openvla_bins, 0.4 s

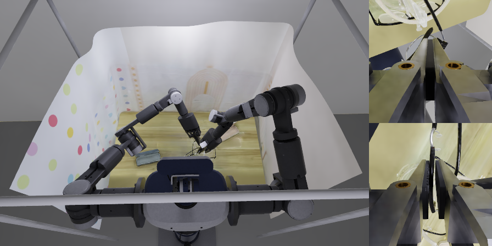R 92 161 1275, -34 50 80, -50 -81 30, 6. L 85 112 1274, 42 79 45, 87 -21 -44, 0. Camera 1419, -1 -51 -86

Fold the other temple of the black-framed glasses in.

128 128 128 128 128 128 0 142 121 128 133 137 134 0
